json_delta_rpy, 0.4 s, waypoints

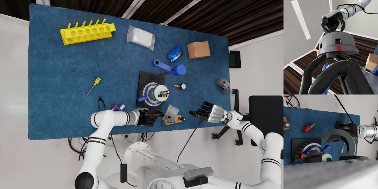R 317 -74 234, -5 74 -68, -2 68 74, 32, tips -11 96 120, -29 122 146, -26 72 85, -38 80 64, -56 81 57. L 308 43 183, 33 -78 53, 10 -53 -84, 20, tips 22 97 109, 48 121 135, 41 79 83, 54 82 67, 68 86 54. Camera 345 507 967, 6 -42 -91, -1 -91 42

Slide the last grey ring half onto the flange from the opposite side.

{"right": {"position": {"x": 26.1, "y": -125.1, "z": -49.5}, "rotation": {"roll": -22.0, "pitch": -5.2, "yaw": -15.0}, "grip": 0.39, "thumb": {"thumb_x": 0.3, "thumb_y": 0.6, "thumb_z": -0.9}, "index": {"index_x": 0.0, "index_y": -0.1, "index_z": 0.0}}, "left": {"position": {"x": 53.5, "y": 74.5, "z": 14.4}, "rotation": {"roll": 20.8, "pitch": -18.3, "yaw": -13.1}, "grip": 0.00, "index": {"index_x": -0.1, "index_y": -0.6, "index_z": -0.2}}}
